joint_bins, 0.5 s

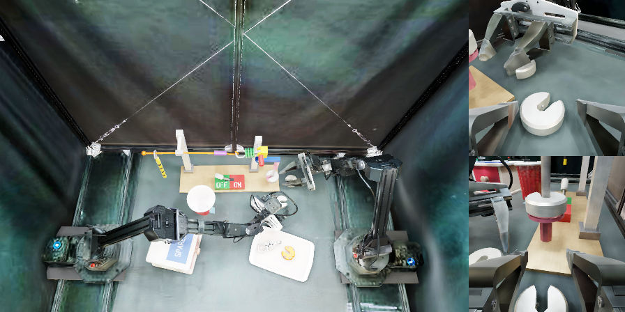R joints -80 35 30 -96 -80 25, 295 -195 43, -20 96 -20, 98 20 0, 41. L joints 8 52 -15 107 32 -124, 200 -188 23, 61 -70 -37, -76 -66 0, 63. Camera -210 14 1242, 45 -1 -89, 1 -100 2

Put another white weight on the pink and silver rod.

128 128 128 128 128 128 158 128 128 128 128 128 128 254
